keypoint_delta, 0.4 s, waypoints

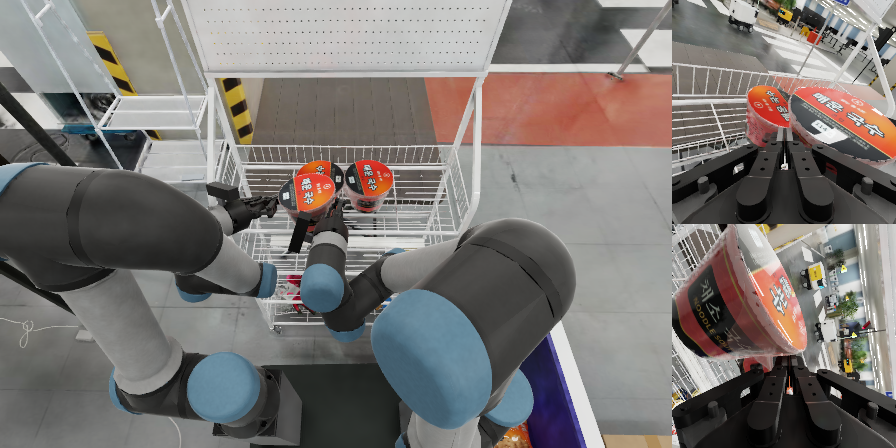R -6 704 513, 9 36 93, 30 -90 32, 1. L -155 736 553, 66 37 65, 75 -41 -52, 1. Camera 1817, -1 84 54, 100 1 0

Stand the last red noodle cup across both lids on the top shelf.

R515487517502489504500497500 L518483522498500501505495497
